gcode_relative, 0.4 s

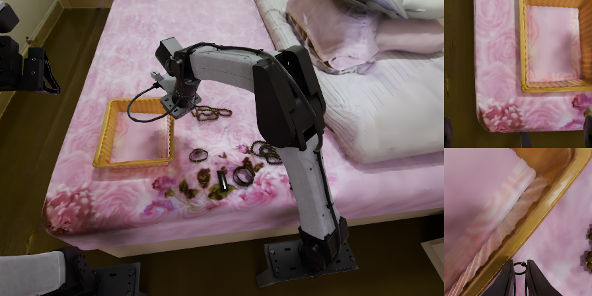R 433 49 79, 28 24 -93, 63 -78 -2, 11. L 273 288 313, 46 -2 -89, -2 -100 2, 98. Camera -68 14 569, 59 -14 -80, -14 -99 7

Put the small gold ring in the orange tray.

T1 G91 G1 X9.1 Y44.4 Z-5.8 A2.7 B-3.6 C1.5 S8.0
